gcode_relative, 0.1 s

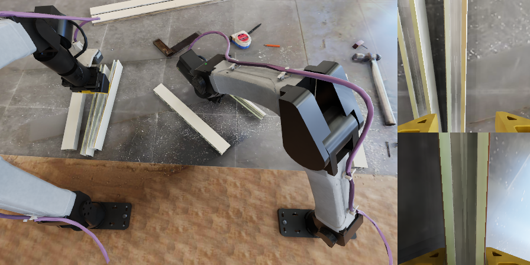R 428 -63 37, 54 -37 -75, 56 -51 66, 18. L 367 343 96, 13 -2 -99, 0 -100 2, 33. Camera 61 7 573, 34 3 -94, 3 -100 -2

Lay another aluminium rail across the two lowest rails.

T1 G91 G1 X0.0 Y0.0 Z0.0 A0.0 B0.0 C0.0 S0.0
T2 G91 G1 X0.0 Y0.0 Z0.0 A-0.1 B-0.1 C0.2 S34.5
